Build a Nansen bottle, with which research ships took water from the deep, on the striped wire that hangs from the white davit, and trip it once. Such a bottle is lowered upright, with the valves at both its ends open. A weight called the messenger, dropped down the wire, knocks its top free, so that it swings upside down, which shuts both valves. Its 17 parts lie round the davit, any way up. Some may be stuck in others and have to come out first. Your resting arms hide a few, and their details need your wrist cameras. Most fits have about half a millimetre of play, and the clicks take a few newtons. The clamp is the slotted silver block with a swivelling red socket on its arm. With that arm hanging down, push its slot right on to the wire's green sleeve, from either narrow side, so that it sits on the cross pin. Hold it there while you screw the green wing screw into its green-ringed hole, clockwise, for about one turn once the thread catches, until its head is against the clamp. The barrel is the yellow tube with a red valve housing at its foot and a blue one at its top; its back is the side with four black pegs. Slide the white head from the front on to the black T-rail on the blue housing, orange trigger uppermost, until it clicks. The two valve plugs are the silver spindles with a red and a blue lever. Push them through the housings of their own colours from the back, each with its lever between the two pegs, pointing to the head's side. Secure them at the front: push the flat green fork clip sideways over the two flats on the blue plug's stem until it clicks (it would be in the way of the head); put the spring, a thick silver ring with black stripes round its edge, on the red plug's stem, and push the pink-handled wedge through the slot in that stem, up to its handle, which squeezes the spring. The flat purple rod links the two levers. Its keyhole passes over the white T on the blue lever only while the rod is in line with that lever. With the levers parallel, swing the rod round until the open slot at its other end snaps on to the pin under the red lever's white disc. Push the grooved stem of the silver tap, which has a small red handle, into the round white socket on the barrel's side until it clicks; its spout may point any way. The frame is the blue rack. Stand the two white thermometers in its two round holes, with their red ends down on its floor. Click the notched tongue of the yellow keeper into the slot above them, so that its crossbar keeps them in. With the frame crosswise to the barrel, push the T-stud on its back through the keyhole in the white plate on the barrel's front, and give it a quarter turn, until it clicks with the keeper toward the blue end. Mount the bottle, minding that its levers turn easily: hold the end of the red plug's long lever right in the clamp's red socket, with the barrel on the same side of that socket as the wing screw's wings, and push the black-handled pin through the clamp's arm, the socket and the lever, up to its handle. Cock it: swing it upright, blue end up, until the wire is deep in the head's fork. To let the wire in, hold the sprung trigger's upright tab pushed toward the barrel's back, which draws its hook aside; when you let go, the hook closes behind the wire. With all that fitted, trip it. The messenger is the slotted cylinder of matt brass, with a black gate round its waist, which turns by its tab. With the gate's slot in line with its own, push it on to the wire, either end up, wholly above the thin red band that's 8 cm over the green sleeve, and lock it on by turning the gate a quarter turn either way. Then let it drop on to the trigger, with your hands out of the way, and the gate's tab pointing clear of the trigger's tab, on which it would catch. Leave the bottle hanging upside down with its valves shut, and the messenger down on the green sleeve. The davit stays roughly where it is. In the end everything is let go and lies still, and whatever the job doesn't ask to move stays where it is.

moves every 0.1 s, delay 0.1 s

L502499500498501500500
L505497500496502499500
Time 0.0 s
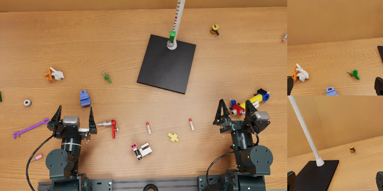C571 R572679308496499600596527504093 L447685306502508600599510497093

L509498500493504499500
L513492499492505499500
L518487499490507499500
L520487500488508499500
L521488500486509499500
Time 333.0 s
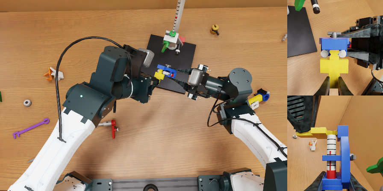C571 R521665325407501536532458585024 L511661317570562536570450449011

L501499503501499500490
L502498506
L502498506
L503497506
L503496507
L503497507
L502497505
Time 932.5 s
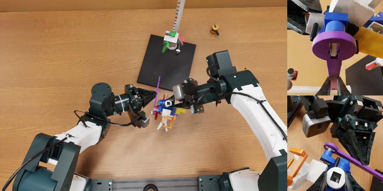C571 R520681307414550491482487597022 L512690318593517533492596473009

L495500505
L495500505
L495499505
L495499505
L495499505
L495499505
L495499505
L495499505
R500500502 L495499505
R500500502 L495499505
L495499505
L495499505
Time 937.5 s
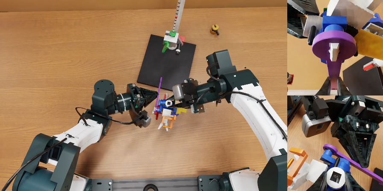C571 R520682307415552491482487597022 L514691318593521531488595472009

L502498500
L502498500
L501498500
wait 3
L501498500499500500492
L502497500497499500492
L502500499492499501492
R500502499 L502502498487498502492
R500502499 L499504499483497503492
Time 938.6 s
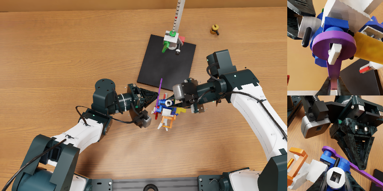C571 R520681307414551491482487597022 L514692318592525529486592464009

L497505499481496503492
R501502499 L497504500480496503492
R501502500 L496502500480495503492
R501502500 L497500499480495503492
R501502499 L497498499481496502492
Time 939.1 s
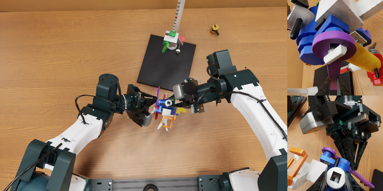C571 R520681307414550491482487597022 L513697315589540521481575437009

R501502499 L499499498480496502492
R501503500 L500499498481497502492
R501503500 L500498500485497501492
R501503500 L501498500485497501492
R502504500 L500499498482497501492
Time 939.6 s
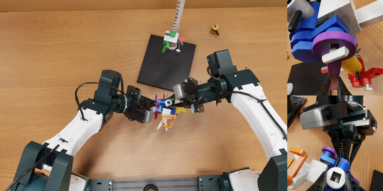C571 R520681307414550491482487598022 L512699313586549513480556420009

R502504500 L500497497480496502492
R502504500 L501496497480496501492
R502504500 L502494499484497500492
R502504500 L502495500488497500492
R501504499 L503494502493498498492
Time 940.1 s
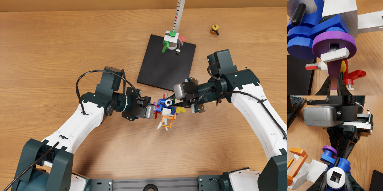C571 R520680307413549491482487598022 L511700310583556503480535408009

R501504499 L503494503496498498492
R501504499 L503494504497499498492
R501504499 L503494504497499498492
R501504499 L503494504498499498492
R501503499 L503495503498499497492
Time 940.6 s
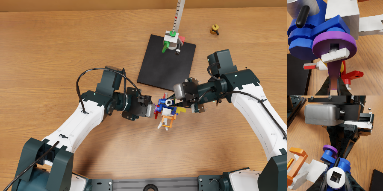C571 R520681307414550491482487598022 L511700310583556502480533408009

R501503499 L502495503498499497492
R501503499 L502495503498499498492
R501503499 L502495503498499498492
R500503499 L502495503498499497492
R500503499 L502495503498499497492
R501503499 L502495503498499498492
R501503499 L502496503498499498492
R500503499 L502495503498499498492
R500503499 L502495503498499498492
R500503499 L502495503498499498492
R500503499 L502495503498499498492
R500503499 L502495503498499497492
R500502499 L502497502498499498492
L501498501
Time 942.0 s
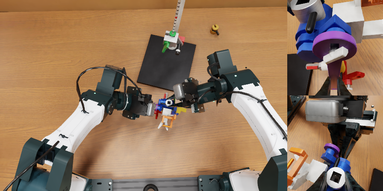C571 R520681307415551491482487598022 L511699310583556503481532407009

L501498501
L501498501
L501498501
L501498501
L501498501
hold
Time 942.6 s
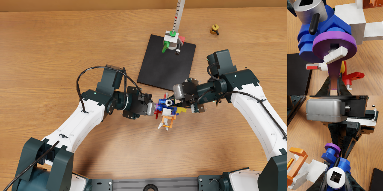C571 R520681307415551491482487598022 L511699310583555502482531407009

hold
hold
hold
L500501499499502501492
L500501498497502503492
L500501499498502503492
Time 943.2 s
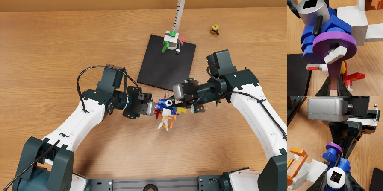C571 R521682307415552491482487598022 L511699310583556500481528406009

hold
hold
hold
hold
hold
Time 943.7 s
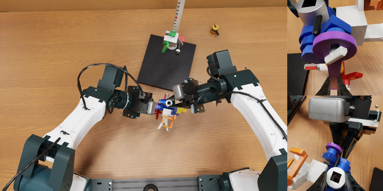C571 R521682307415552491482487598022 L511699310583556499480528406009

hold
hold
hold
L500501499499500501492
L500502499497500501492
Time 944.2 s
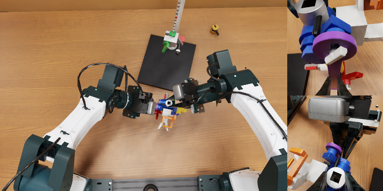C571 R520682307415552491482487598022 L511699310582557499480528406009

hold
hold
hold
hold
L500501499497500500492
L500501498495500501492
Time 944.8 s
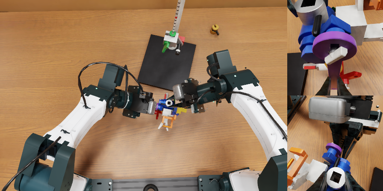C571 R521682307415552491482487598022 L511699310582558497479525406009

L500501498496500501492
hold
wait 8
L501501499498500499492
L501501498497500500492
L501501498
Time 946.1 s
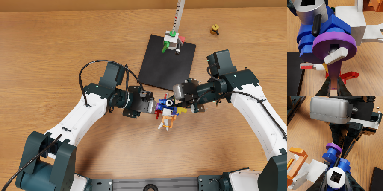C571 R521682307415552491482487598022 L512700309581558495478522405009

hold
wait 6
L500501497497499500492
L500502496495499501492
L500502496495499501492
L500502497496499501492
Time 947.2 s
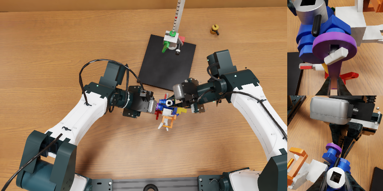C571 R521682307415552491483488598022 L511699309581558494478520404009

L500502497496499501492
L500502497496499500492
L501502498497499500492
L501502498497499500492
L500502498497499500492
L501502497497499500492
L501503497496499500492
L501503497496499501492
L501503497496499501492
L501502497496499500492
L501502497496499500492
L501503497496499500492
L500503497496499500492
L500502497496499500492
L500502497496499500492
L500503497496499501492
L501502497496499501492
L501502497496499501492
